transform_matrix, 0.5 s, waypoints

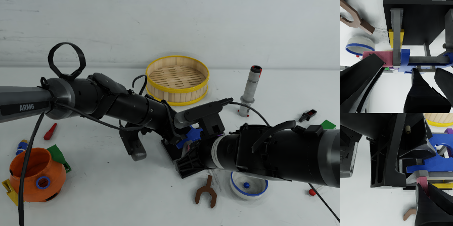R 345 -43 101, 59 27 -76, 43 -90 1, 12. L 414 -13 115, 33 -69 -64, 90 43 0, 31. Camera 14 19 515, 74 -1 -67, 0 -100 1
right matrix: 0.683 0.431 0.590 0.345 0.336 -0.902 0.269 -0.043 0.648 0.015 -0.761 0.101; gripper: 0.012
left matrix: -0.277 0.901 0.334 0.414 0.574 0.434 -0.694 -0.013 -0.771 0.000 -0.637 0.115; gripper: 0.031

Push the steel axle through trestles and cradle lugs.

right matrix: 0.683 0.430 0.590 0.345 0.335 -0.903 0.269 -0.043 0.649 0.014 -0.761 0.101; gripper: 0.008
left matrix: -0.278 0.905 0.322 0.409 0.579 0.425 -0.695 -0.004 -0.766 -0.007 -0.643 0.122; gripper: 0.036
